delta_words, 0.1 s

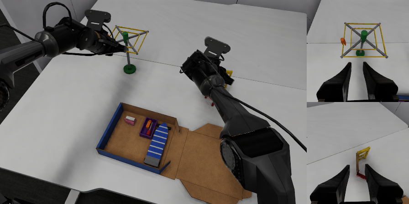R 209 548 528, 44 70 56, 78 0 -62, 36. L -152 492 589, 17 75 64, 96 2 -26, 28. Camera 689, 0 81 59, 100 0 0

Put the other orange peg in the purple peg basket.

R close 1 L left 12 up 16 away 18 tipaway 4 tipright 2 open 5
